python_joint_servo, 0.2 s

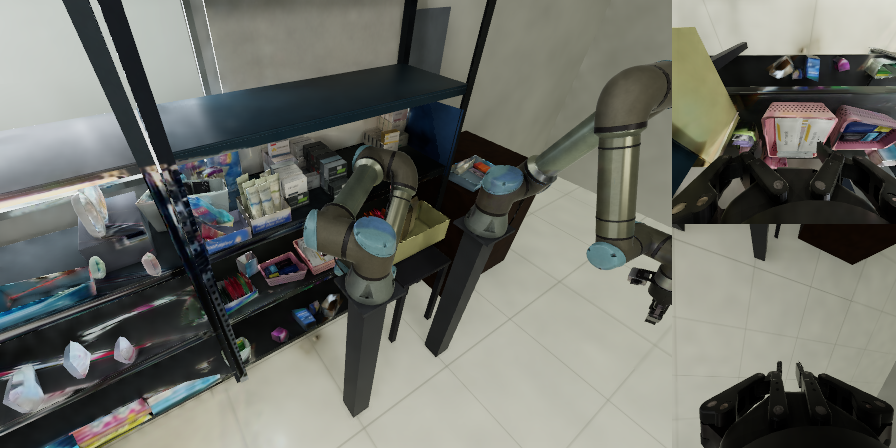R joints -97 -63 126 -161 -75 -17, -523 -416 -46, -15 -26 -95, 21 -95 22, 25. L joints 34 -3 136 -250 -59 -46, 418 145 -254, 64 -1 -77, 2 100 1, 88. Camera -482 711 785, 65 -42 -64, -54 -84 1
right.servo_j([-1.700, -1.092, 2.195, -2.811, -1.304, -0.291])
right.gripper.move(0.025)
left.servo_j([0.596, -0.048, 2.374, -4.358, -1.023, -0.809])
left.gripper.move(0.088)

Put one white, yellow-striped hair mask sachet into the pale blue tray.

right.gripper.move(0.024)
left.gripper.move(0.085)
